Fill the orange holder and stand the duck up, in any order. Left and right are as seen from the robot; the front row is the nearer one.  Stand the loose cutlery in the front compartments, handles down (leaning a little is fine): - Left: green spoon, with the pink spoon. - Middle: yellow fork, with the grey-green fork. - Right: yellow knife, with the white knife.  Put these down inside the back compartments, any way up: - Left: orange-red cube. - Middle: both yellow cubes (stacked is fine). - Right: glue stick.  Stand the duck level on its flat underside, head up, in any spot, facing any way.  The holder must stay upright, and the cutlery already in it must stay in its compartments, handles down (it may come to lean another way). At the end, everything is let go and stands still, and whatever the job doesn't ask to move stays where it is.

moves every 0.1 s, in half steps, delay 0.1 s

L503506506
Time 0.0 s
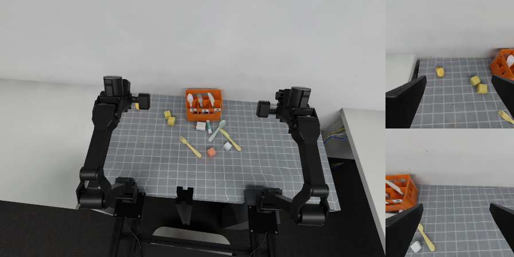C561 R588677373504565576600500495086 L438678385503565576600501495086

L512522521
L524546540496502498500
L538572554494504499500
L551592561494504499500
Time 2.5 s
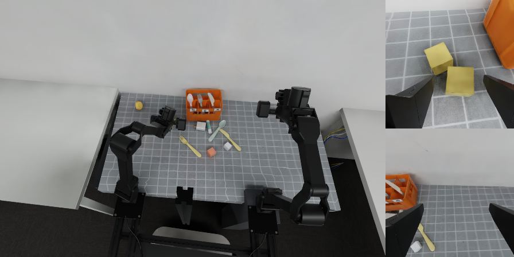C561 R588677373504565576600500495086 L474750400508574567599500488052

L500506498500500500475
L500504498500502500480
L500500500500500500487
hold
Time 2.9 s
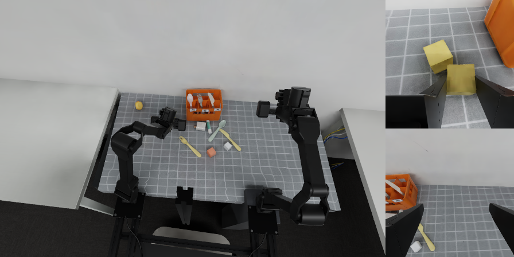C561 R588677373504565576600500495086 L474751400508574567599500488031

hold
hold
L498472500500500500506
L498444500
L500414500
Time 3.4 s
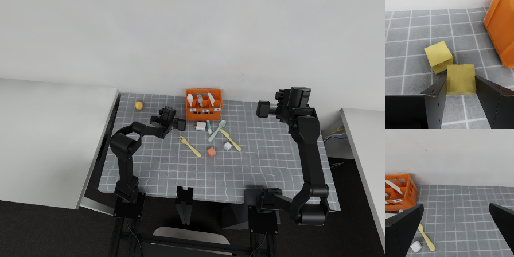C561 R588677373504565576600500495086 L474746400508574567599500488031

L500402498
L509402505500504500500
L516406514500506500500
L531410527500512500500
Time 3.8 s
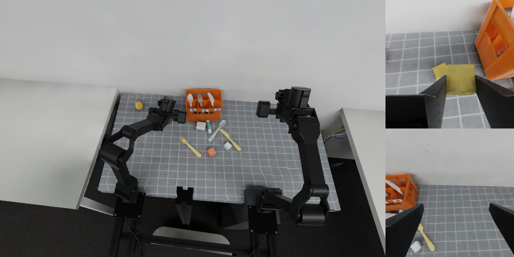C561 R588677373504565576600500495086 L475727402509574567599500487031

L540416536500516502500
L544420538500518500500
L544426534498518500500
L526456519500512500500
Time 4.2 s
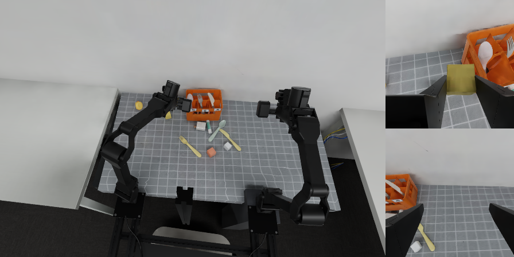C561 R588677373504565576600500495086 L484711409516574565597500476031

L509486507
L498504500
hold
hold
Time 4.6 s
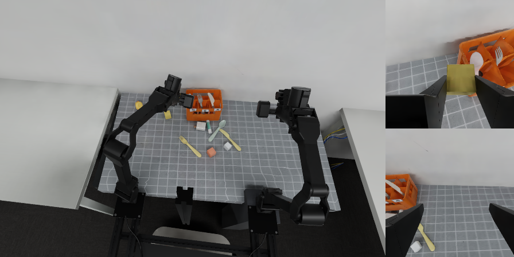C561 R588677373504565576600500495086 L485709410517574565596500474031

hold
L506498503500502500500
L522496514498510500500
L543492528500520500500
L562492538500530500500
L575490543502538500500
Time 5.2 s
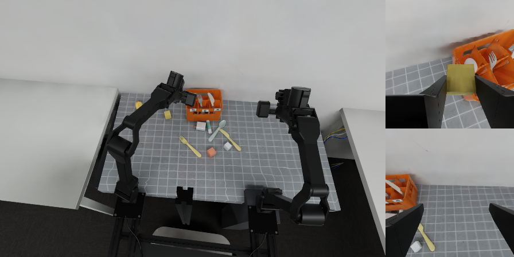C561 R588677373504565576600500495086 L492708415525574562593500463031

L581492546504542500500
L583494544506542499500
L580498538506542499500
L572500531508540499500
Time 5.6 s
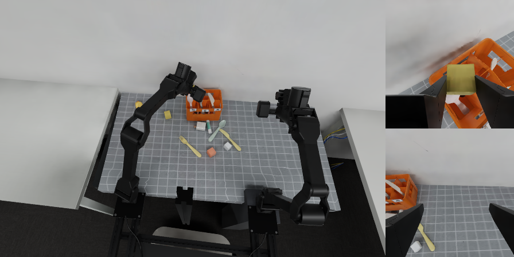C561 R588677373504565576600500495086 L509708424542573554578501438031

L561502524508534499500
L546502515506526497500
L529502507504516498500
L510502503502506500500
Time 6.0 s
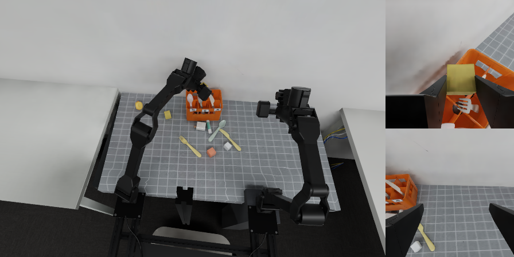C561 R588677373504565576600500495086 L519709427554570547565502424031

hold
hold
hold
hold
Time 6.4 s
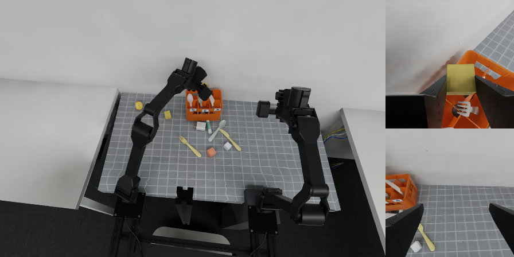C561 R588677373504565576600500495086 L519709427553570547565502424031

L500512500498500500500
L500524500496500502500
L500532500494500503500
L502534500494500503500
L500528500494500505500
